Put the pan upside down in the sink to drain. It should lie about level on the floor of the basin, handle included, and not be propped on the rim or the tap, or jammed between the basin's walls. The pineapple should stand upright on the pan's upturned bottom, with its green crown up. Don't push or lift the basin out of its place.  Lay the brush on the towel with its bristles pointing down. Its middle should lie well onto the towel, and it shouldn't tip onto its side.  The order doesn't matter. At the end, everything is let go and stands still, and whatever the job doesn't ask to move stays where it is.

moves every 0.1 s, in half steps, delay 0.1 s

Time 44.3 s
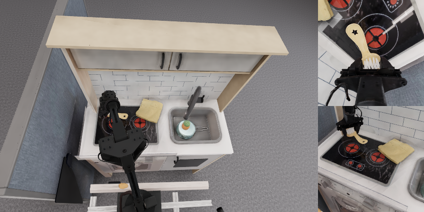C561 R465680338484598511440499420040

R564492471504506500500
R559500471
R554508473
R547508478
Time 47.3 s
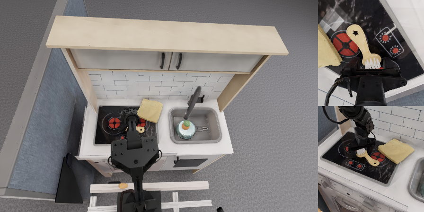C561 R483689327485598513438501421055

R491488500485480469500
R491490500485480469500
R495496497484482466500
R496498498484482466500
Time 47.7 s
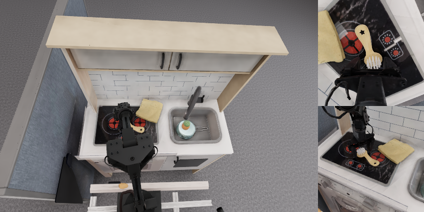C561 R484687328505600503447505415055

R496500498484482466500
R496500498485482465500
R497500496483482465500
R496500498484484466500
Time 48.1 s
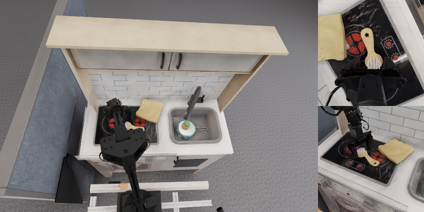C561 R485686327531595492460505408055

R498500499485484465500
R496500498485482465500
R496500498485482465500
R496500498485484465500
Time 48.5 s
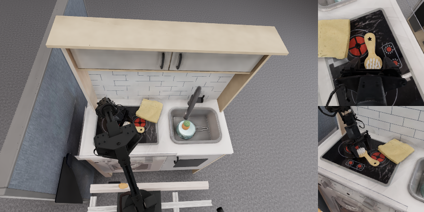C561 R486686327551585487470503405055

R496506500490488476500
R495512502496490486500
R496510503497492489500
R499504502499496493495
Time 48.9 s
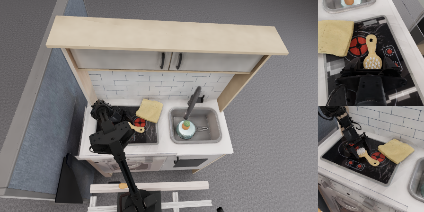C561 R486688327562577486477501403055

R497500501500498496495
R499498502500498496495
R499498502502498496495
R500498500502498496495
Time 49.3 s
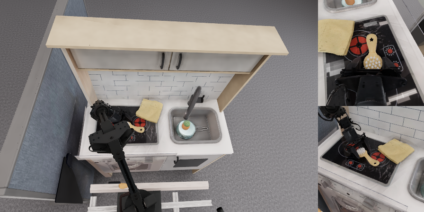C561 R485688327563576486478500403050

R500498500500498496495
R497498501501500498495
R500498500501500498495
R500498500501500498495
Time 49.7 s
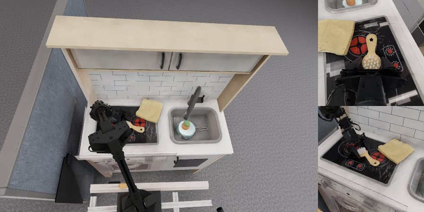C561 R485688327564575486478501402043

R500498500500500500495
R500500500500500500495
R500500500500500500495
R500498500500500500495
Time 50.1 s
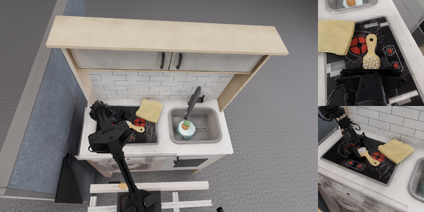C561 R485688327565575486478501402040

R500500500500500500508
hold
hold
hold
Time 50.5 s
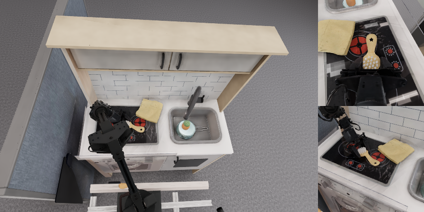C561 R485688327565575486478501402040

R504472497508504507500
R507446495515510515500
R505446498525512521500
R502454505534510525500
R503466506534510525500
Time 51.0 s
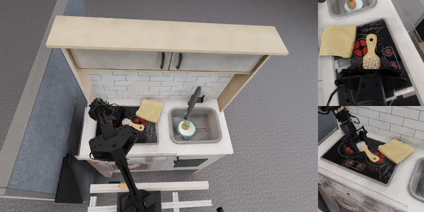C561 R485681327558581494476511404040

R504470505532510525500
R505472507531510526500
R508472511531510526500
R512470516535508524500
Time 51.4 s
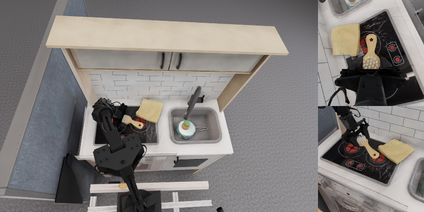C561 R485675329544589511468527409040

R515470518535508524500
R519472520533508523500
R522474519534510521500
R521478516533510523500
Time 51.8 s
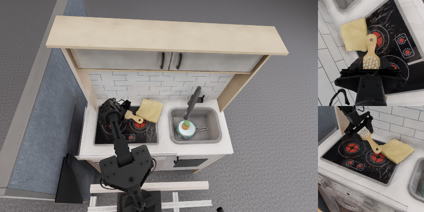C561 R486670333529591531458541419040

R521480516533508523500
R521482516533508523500
R522484514530508524500
R522486514529510525500
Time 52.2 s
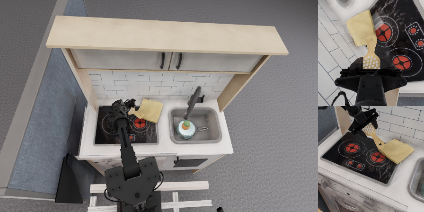C561 R488666337514584552445551433040

R522488514531510526500
R525490513529508525500
R526492512527508526500
R528496511528508529500
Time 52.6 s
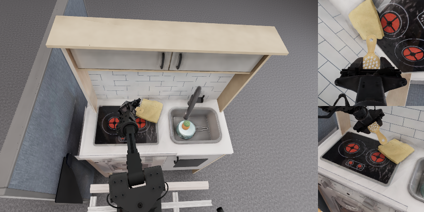C561 R490664340502574567434551445040

R530500512527508531500
R535502510522508530500
R538502510521506532500
R542506507519502531500
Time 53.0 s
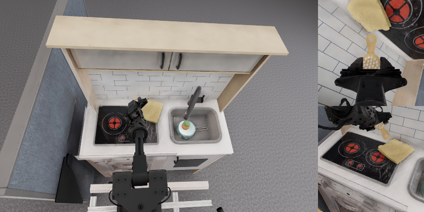C561 R494662343489558581422545457040

R544506508518504533500
R543508510517504532500
R542508511517502535500
R539510512515500535500
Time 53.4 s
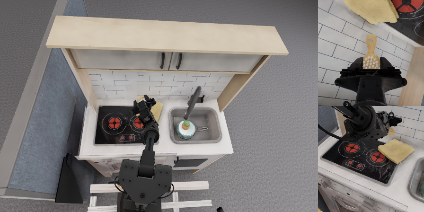C561 R499660345475540588413531462040

R540512515515500535500
R536518513515500535500
R536522513515500535500
R535536510513502530500
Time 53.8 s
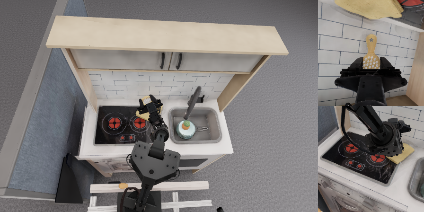C561 R504662348463520591408510461040

R534546509512504527500
R523556496500504516500
R512558486492504502500
R506532489
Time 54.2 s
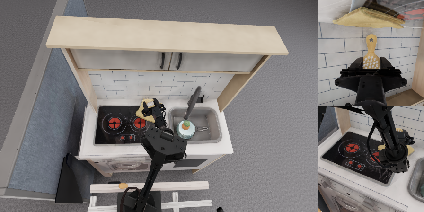C561 R507671349461513591408501460040

R510522485492502498500
R516522479487502495500
R517518482489504496500
R513520484489504496500
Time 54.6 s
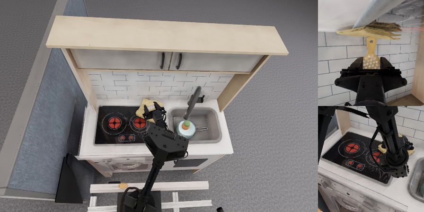C561 R508675347462519590408500461041

R510522485487502495500
R508522486485500494500
R508518486487502495500
R507514488490502497500
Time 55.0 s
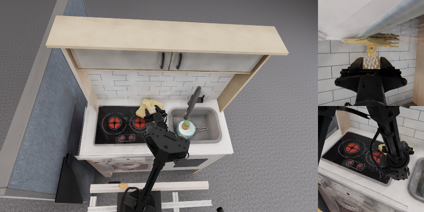C561 R510679345463528589408501461041

R505516491490502497500
R502518492488500498500
R502518492486500497500
R501510494492500498500
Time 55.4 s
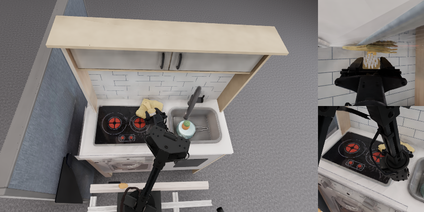C561 R510683343464536586408500461041

R502502496
R502500496500500500516
R502500496500500500516
R501500498500500500510
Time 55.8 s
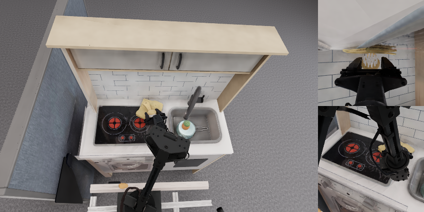C561 R510684343464538585408500461050

hold
hold
hold
hold
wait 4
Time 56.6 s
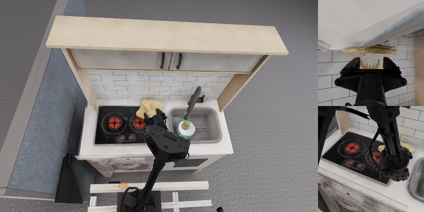C561 R510684343464538585408500461055

hold
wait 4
R508464486
R514428471
R518406467504504497500
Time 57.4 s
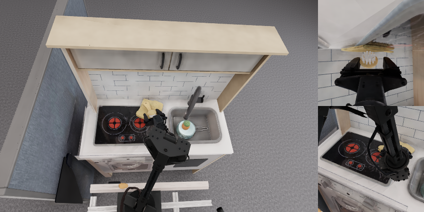C561 R510680340462539584408498460055

R515404465504506497500
R509438480504504497500
R506474497505502496500
R502496501
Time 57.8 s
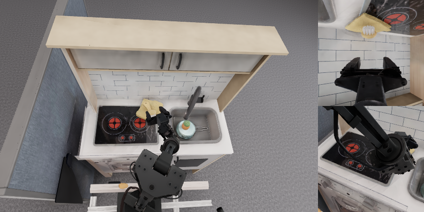C561 R512665335464537586408501461055

hold
hold
hold
hold
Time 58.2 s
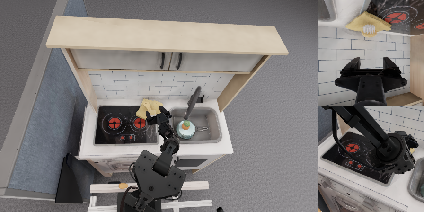C561 R512664335465537586408501461055

hold
hold
hold
hold
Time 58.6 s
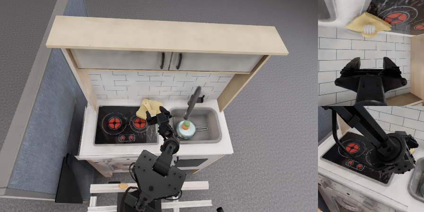C561 R512665335465537586408501462055

hold
hold
hold
hold
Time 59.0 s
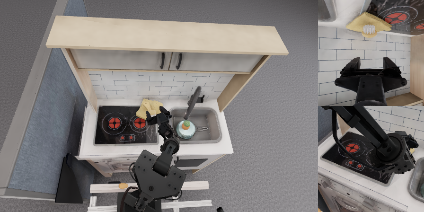C561 R512665335465537586408501462055

done
